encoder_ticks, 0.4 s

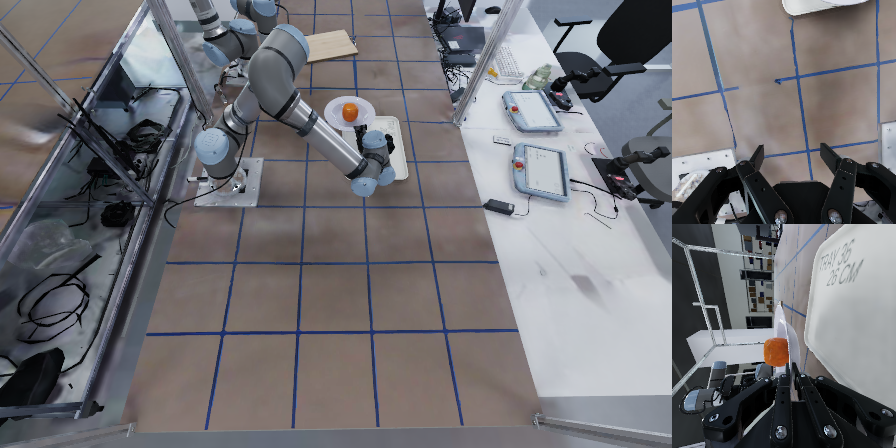R joints 72 -53 93 -59 -36 -75, 526 -179 120, -28 94 -19, 6 -19 -98, 4. L joints -129 -74 -128 -68 90 -31, 186 53 176, 0 0 -100, -14 -99 0, 81. Camera 420 -1115 1005, 2 48 -88, 100 -1 2
2864,1440,3106,1375,1638,1200,4,577,1207,587,1269,3074,1690,81

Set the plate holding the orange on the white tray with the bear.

2824,1584,2858,1488,1623,1190,0,577,1207,587,1269,3074,1690,81
